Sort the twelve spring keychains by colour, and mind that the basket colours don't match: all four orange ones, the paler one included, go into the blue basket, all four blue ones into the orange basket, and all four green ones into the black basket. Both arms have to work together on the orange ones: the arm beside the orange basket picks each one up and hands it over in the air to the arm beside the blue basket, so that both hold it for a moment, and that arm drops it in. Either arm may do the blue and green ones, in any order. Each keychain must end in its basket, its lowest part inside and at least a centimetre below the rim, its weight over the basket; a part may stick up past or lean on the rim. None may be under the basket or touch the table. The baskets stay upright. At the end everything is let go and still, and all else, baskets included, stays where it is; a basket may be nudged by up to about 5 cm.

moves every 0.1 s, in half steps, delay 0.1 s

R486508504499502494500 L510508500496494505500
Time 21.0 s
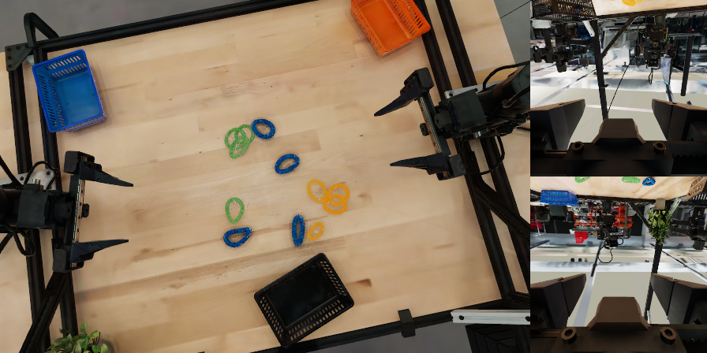C582 R547635285404502473527505404080 L446633255600502495505495600080

R474516510500504487500 L519516502492490506500
R461522512501508477495 L525520505486480511495
R456528513498512467495 L527524504480474518500
R453530516496514463495 L527524504479472519495
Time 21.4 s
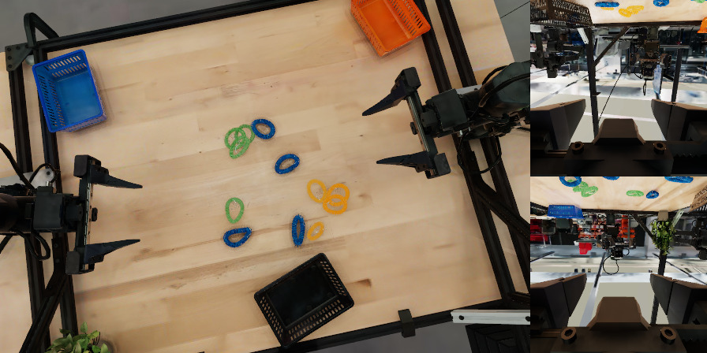C582 R540639287404517478522502403076 L451637256599511508492503600076

R453532516498514462500 L527524504479472519500
R452530515499514463500 L527526501479472519500
R452532515499514463500 L527524504479470519500
R453534516499514463500 L527524501481472520500
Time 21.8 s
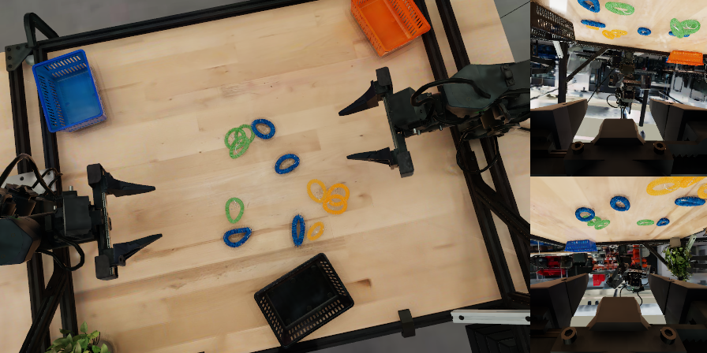C582 R531647290411543488512497401074 L456643257593528524471514595074

R455532517498514465500 L527528501481472520500
R456530516498514465494 L527524501481472520494
R455530517498514462494 L527524504481472520494
R453530516498514462494 L526526503481472520495
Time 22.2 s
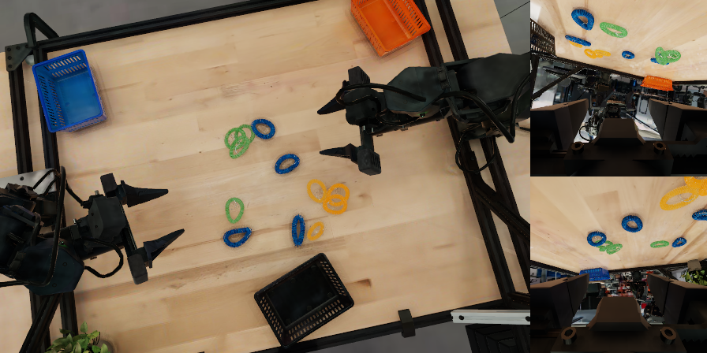C582 R522653293424564496501494400069 L461649257582545537451520585069

R455532515498514462500 L526526500479472519500
R456530516499514463500 L526524503479470519500
R456530516499514463500 L527524501481472520500
R456530516496514463500 L526524500481474520500
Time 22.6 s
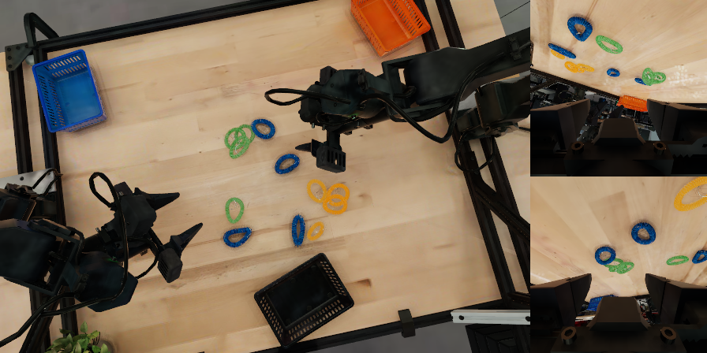C582 R513659296443582502489495401066 L466654258566560545432522570067

R456528516496514463500 L524526502481472520500
R457530514499514463500 L526524500479472519494
R457528514499514463500 L526522500480472518494
R460528514498512465500 L524524499482472519495
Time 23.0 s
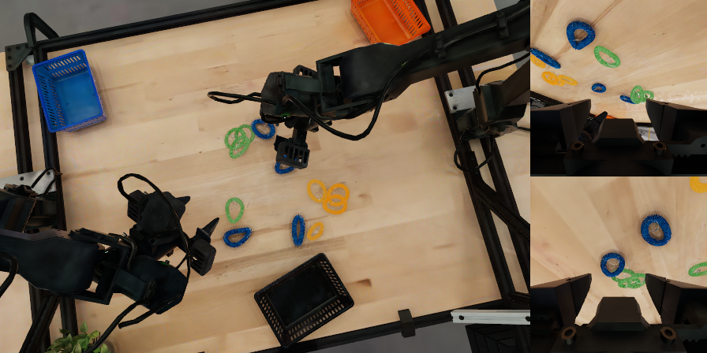C582 R504665299466594505478497402066 L471659258547574547417520552062

R465528515498512467500 L524526502481472520500
R472524508499508476500 L526524500479472519500
R478520508499506486500 L524524499479472519500
R491510505499502494500 L524524499481472520500
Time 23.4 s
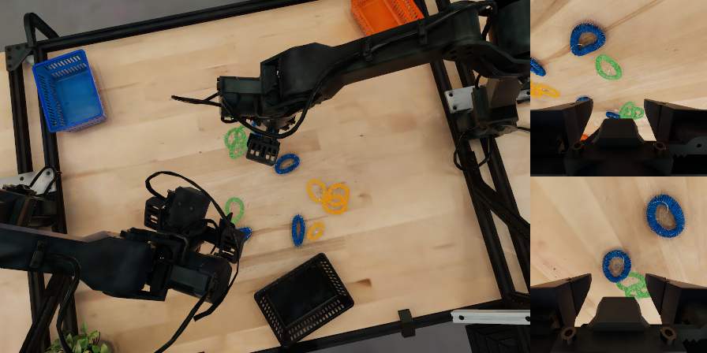C582 R498670301483598506472501404066 L476664259527585545406513532060

R496502502 L521522499482476519500
L516514500487484513500
L513512497490486510500
L513512497491486508500
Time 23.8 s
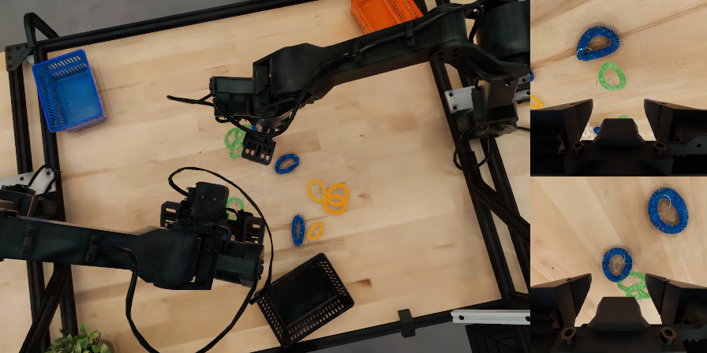C582 R498670302484598506472501404066 L480668259512591539402505518060

L510510498491488508500
L508508499494492508500
L507506498495494506500
L506508499497496503500
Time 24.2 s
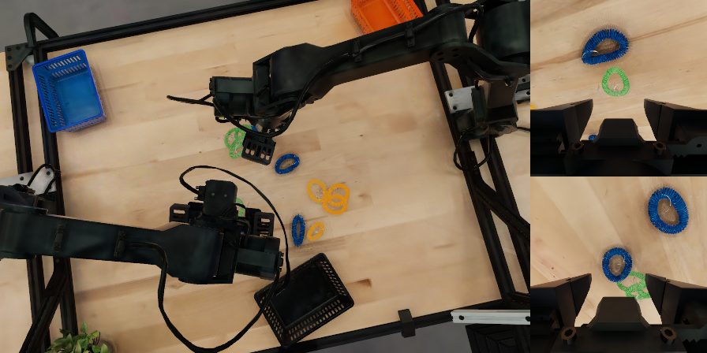C582 R498670302484598506472501404066 L481670259504593535401501510060

L506508499496496502500
L504510498
L507504498499496502500
L503504500
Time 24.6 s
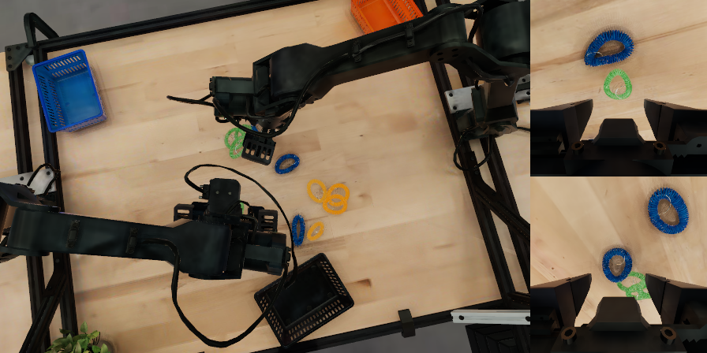C582 R498670302484599506472501404066 L482672259503594534400500507060

hold
hold
hold
hold
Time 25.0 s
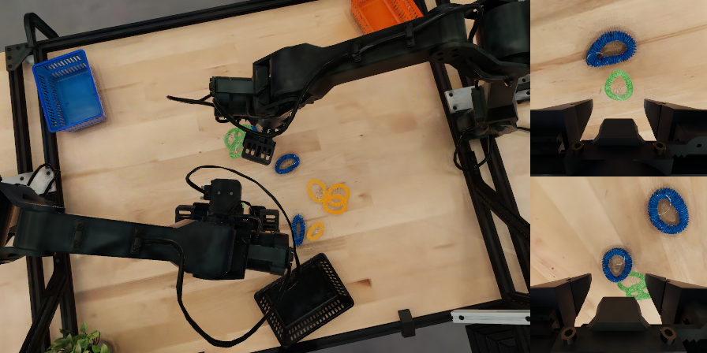C582 R498670302484599506472501404066 L482672259502594534400500506060

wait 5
R499516502 L500516503
R500530500 L498534506
R500536500 L499538504
R499532502 L500532503
R499520502 L502518501
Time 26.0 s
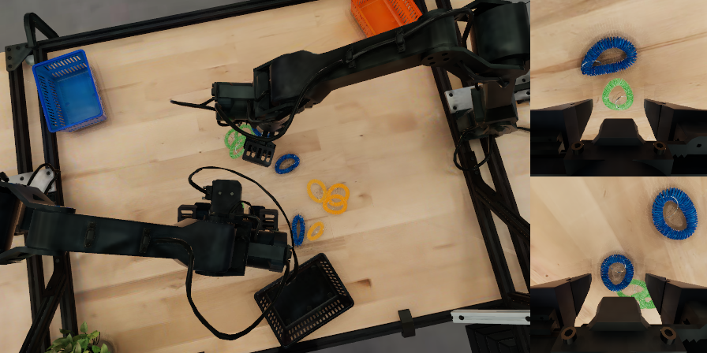C582 R498676302484599506472501404066 L482678260502594534400500506060

R498510499 L501512498
R500506500499502502460 L500506500499500502460
R500504500500502500460 L500504500499500502460
R500502500500500500460 L500500500500500500460
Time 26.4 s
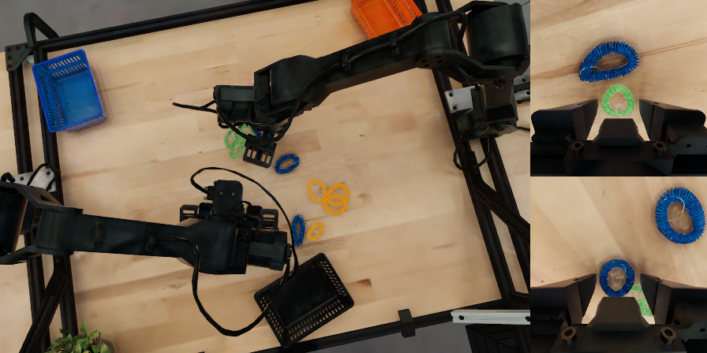C582 R498678302484598506471501404042 L482680260501594534400499506038

R497498500500500500460 L500500500500500500462
R503490500500500500460 L498490499500500500462
R500476500502500501460 L498478499500500500462
R502458501 L499460502
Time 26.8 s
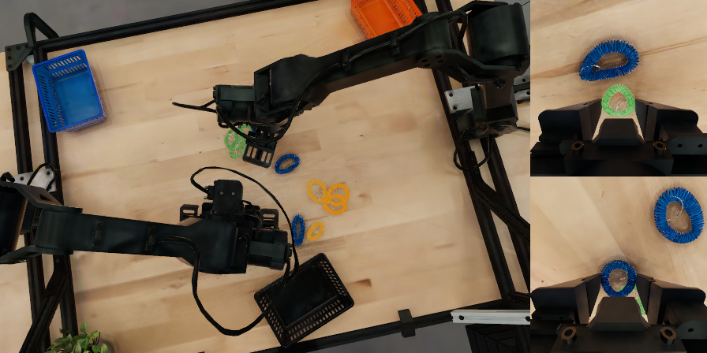C582 R498676302483598506471501404041 L482678260502594534400499507038

R502446501 L499446502
R501436498 L500436500
R503436500 L499432502
R502460501 L500458500
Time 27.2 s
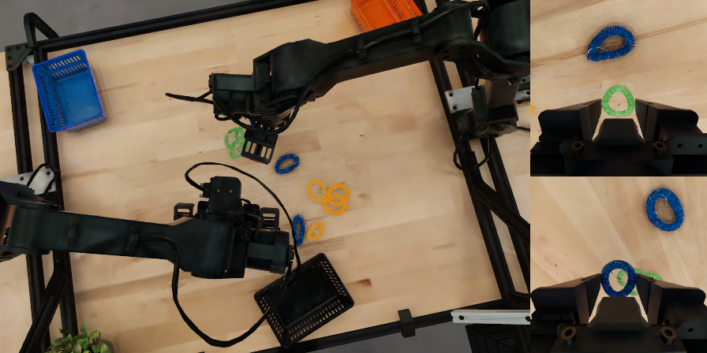C582 R498664302484598506471501404041 L482666260501594534400499507038

R500486500 L500488500
hold
hold
hold
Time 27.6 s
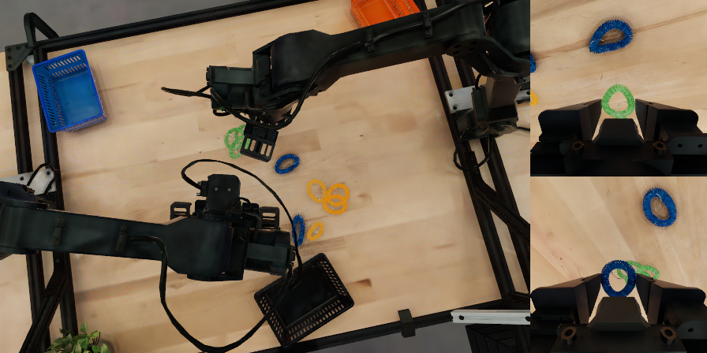C582 R498662302483598506471501404041 L482664260501594534400499507038

hold
R512500510 L507496488500504500490
R528500523498498499490 L516496474501510498490
R543500535500494497490 L527492455503524497490
R550498543501492496490 L533492447505532497490
R555500547501490496490 L538490443505536497490
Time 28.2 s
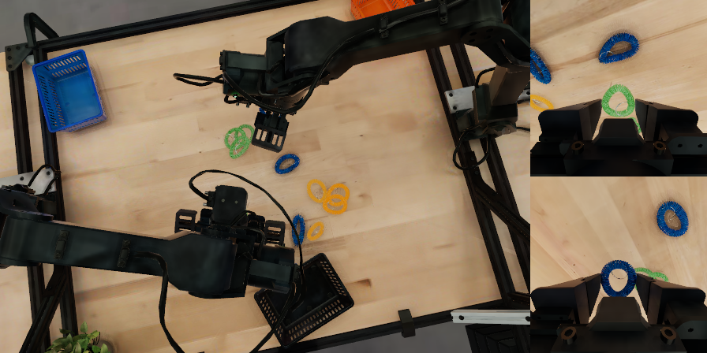C582 R505662308485599505474501403041 L487663252507594535402500521038

R555500547500492497490 L537490445507536495490
R554498544500490497490 L535490444507536495490
R556500545501490496490 L537490445507536495490
R554498544501490496490 L537488445505536497490
